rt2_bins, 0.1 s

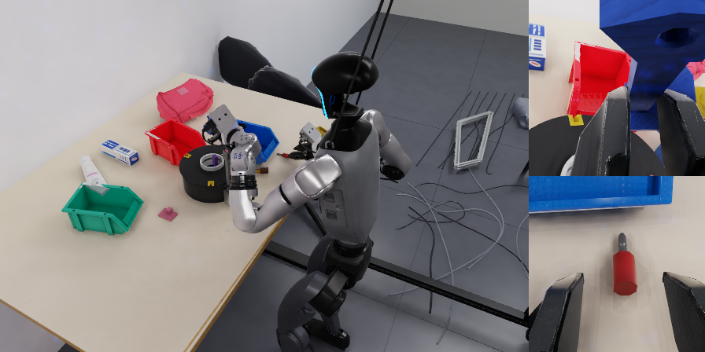R 230 -202 37, 91 0 -42, 2 -100 3, 39. L 354 52 240, 94 -33 -12, -28 -91 29, 14. Camera -285 827 881, 40 -66 -64, -85 -52 0

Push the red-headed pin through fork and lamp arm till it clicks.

0 128 128 128 128 128 128 131 128 128 128 128 128 128 255
